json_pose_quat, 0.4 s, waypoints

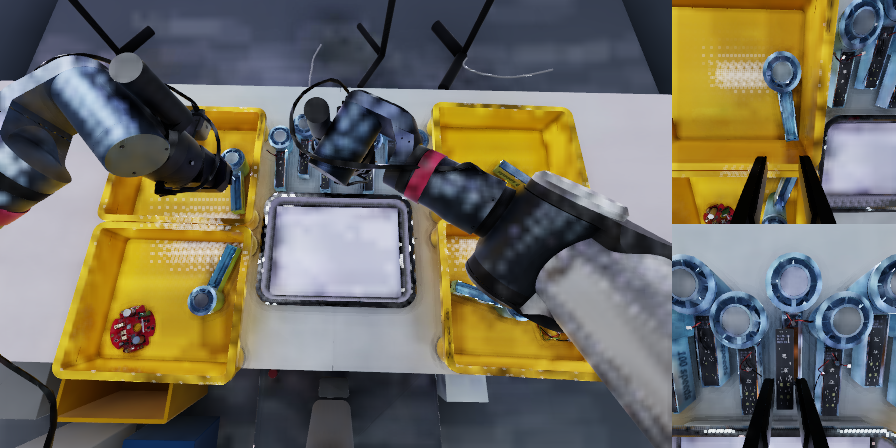R 451 -21 59, 35 0 -94, 0 -100 0, 19. L 358 245 132, 13 0 -99, 1 -100 0, 29. Camera 137 -11 622, 28 1 -96, 3 -100 0
{"right": {"position": [0.451, -0.021, 0.059], "rotation": [0.002, -0.984, -0.002, -0.176], "gripper": 0.019}, "left": {"position": [0.358, 0.245, 0.132], "rotation": [0.000, -0.998, -0.005, -0.067], "gripper": 0.029}}

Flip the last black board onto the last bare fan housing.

{"right": {"position": [0.466, -0.032, 0.045], "rotation": [0.002, -0.984, -0.005, -0.178], "gripper": 0.000}, "left": {"rotation": [0.001, -0.998, -0.005, -0.067]}}
